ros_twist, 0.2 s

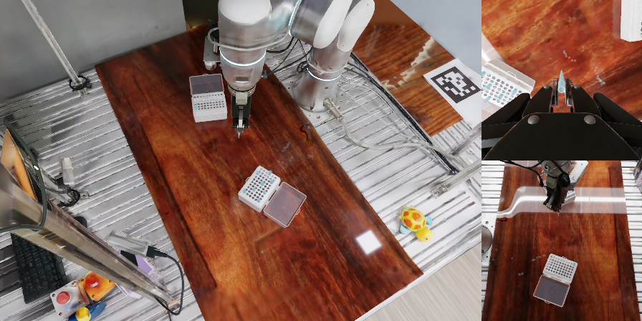R 364 79 165, 0 0 -100, -48 -87 0, 9. Camera 633 541 1001, -23 -39 -89, -88 48 2

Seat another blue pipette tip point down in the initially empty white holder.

twist: {linear: {x: 0.035, y: -0.186, z: 0.000}, angular: {x: 0.00, y: 0.00, z: -1.31}}
gripper: {position: 0.000}
